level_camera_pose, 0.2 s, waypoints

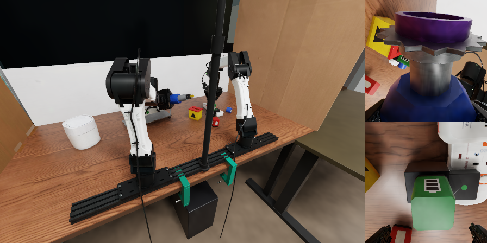R 212 403 975, 0 100 0, 89 0 45, 62. L -61 322 785, 51 34 79, -12 -88 45, 54. Camera 528, 0 51 86, 100 0 0
R553601494500600500589500545062 L485581446551534579488412545054

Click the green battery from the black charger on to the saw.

R554601494500600500589500545062 L485581446552534579488412546041
